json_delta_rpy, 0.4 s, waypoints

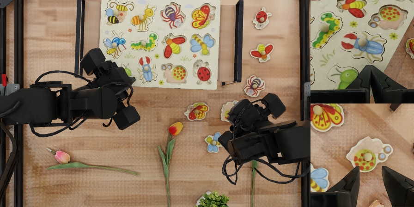R -28 -220 54, 24 20 -95, 66 -75 1, 26. L 68 74 171, 35 -61 -72, -86 -50 1, 0. Camera 3 5 871, 1 1 -100, 0 -100 -1

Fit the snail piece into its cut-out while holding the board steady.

{"right": {"position": {"x": 1.6, "y": 2.8, "z": -2.7}, "rotation": {"roll": 0.5, "pitch": 0.2, "yaw": -0.2}}, "left": {"position": {"x": 0.0, "y": -0.2, "z": 0.2}, "rotation": {"roll": 0.1, "pitch": 0.0, "yaw": -0.1}}}
